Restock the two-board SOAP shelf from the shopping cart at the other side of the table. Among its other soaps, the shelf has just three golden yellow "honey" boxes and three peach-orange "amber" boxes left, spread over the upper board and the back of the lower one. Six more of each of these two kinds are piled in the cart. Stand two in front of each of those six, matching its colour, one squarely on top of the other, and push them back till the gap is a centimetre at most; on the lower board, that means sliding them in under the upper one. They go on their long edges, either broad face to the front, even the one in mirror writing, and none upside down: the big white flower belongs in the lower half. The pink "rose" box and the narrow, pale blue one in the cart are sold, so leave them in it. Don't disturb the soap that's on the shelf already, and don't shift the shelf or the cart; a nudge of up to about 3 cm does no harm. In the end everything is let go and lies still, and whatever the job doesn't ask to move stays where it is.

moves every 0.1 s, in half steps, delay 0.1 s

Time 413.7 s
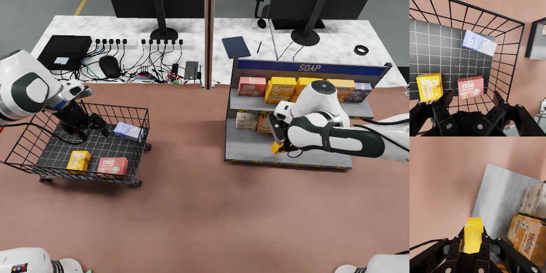C558 R580712372491600503479495598034e628589275 L401683362530595490595469499089e376583254

R586536515492538489490 L405546503489498528500
R584538513492538489490 L405554505489498528500
R571546511492532491490 L408560507489498528500
R557550512495526493490 L412560508491498528500
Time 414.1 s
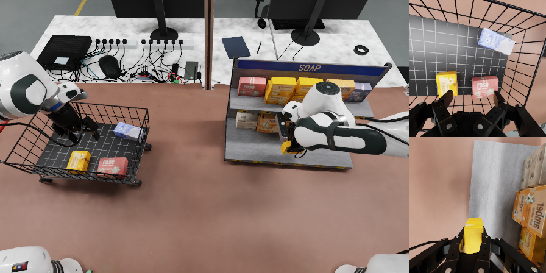C558 R591718374497600502498498600034e630590278 L390687362520597487598480499089e375583256

R538538509495516497490 L431548511494498523500
R524534508498510498490 L437546511496498521500
R517528505 L439542511498498521500
R515524505 L439540511498498521500
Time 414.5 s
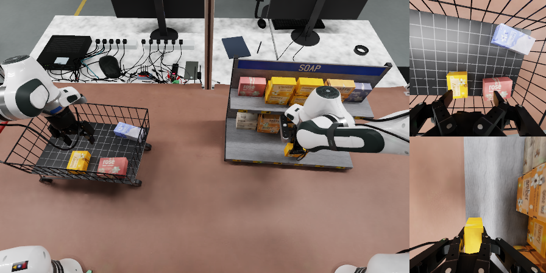C558 R595724375499600500506500600034e632592283 L383693362512598484599487499089e374584260

R515518503 L447534510497498519500
R517514503 L449530511497498517500
R517510503 L453528511499498514500
R517508503 L453528512499498514500
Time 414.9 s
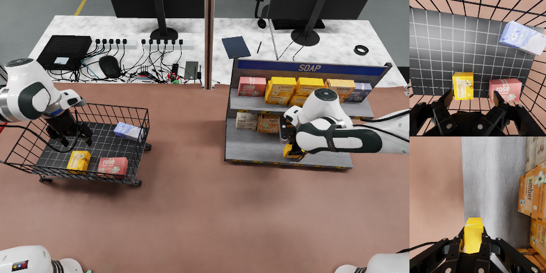C558 R595727375498600500507500600034e632593285 L379696361508598483600492498089e374584261

R516508501 L453528511499498514500
R516508501 L457526510499498514500
R516506501 L459526509499498514500
R516504501 L457526512499498514500
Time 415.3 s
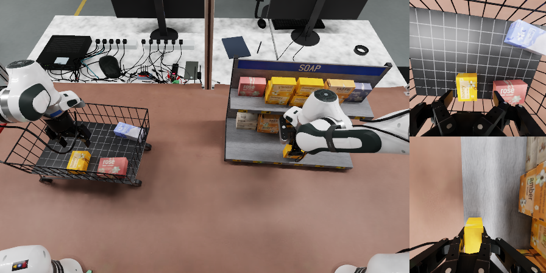C558 R595728375498600500507500600034e633593286 L377698362506598483600494498089e374584262

R516502501 L461524511499498514500
R514500501 L465520510498496513500
R512500500 L467518510498496511500
R508498499 L470516512500498510500
